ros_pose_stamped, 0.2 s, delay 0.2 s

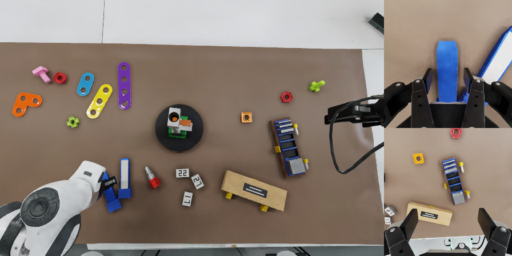R 544 -358 333, 0 1 -100, -8 -100 -1, 88. L 359 315 25, -1 5 -100, 40 -91 -5, 54. Camera 459 9 765, 16 -2 -99, 0 -100 2
right_pose: {position: {x: 0.5439, y: -0.3576, z: 0.3326}, orientation: {x: -0.999, y: 0.041, z: 0.002, w: 0.004}}
right_gripper: {position: 0.0876}
left_pose: {position: {x: 0.3591, y: 0.3153, z: 0.0245}, orientation: {x: -0.978, y: -0.206, z: 0.002, w: 0.027}}
left_gripper: {position: 0.0538}

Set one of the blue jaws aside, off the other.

left_pose: {position: {x: 0.3610, y: 0.3173, z: 0.0217}, orientation: {x: -0.978, y: -0.208, z: -0.001, w: 0.026}}
left_gripper: {position: 0.0541}
